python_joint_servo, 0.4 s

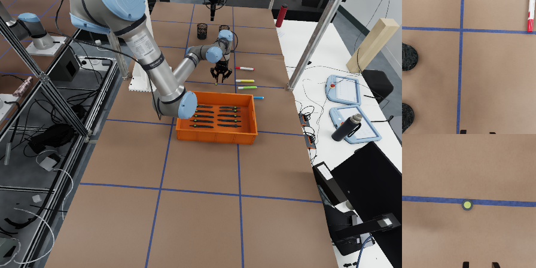R joints 35 -45 89 -94 113 -28, 481 -89 99, 0 -1 -100, 100 1 0, 31. L joints -52 -106 -131 -66 -124 -51, 406 352 276, 0 -1 -100, -1 -100 1, 30. Camera 394 -1140 1009, -1 56 -83, 100 6 3
right.servo_j([0.606, -0.793, 1.558, -1.646, 1.975, -0.486])
right.gripper.move(0.031)
left.servo_j([-0.903, -1.856, -2.284, -1.150, -2.158, -0.888])
left.gripper.move(0.030)

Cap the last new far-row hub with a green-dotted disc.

right.servo_j([0.544, -0.745, 1.463, -1.579, 1.936, -0.435])
right.gripper.move(0.030)
